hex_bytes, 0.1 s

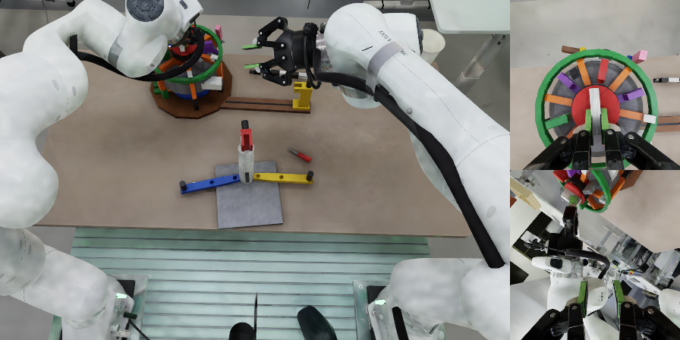R -1 681 600, -85 46 25, 10 61 -78, 31. L -183 833 780, 3 85 52, 100 0 -5, 13. Camera 1036, 1 90 44, 100 -1 0

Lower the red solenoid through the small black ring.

8008008008008008009F3800800800802804809FF1
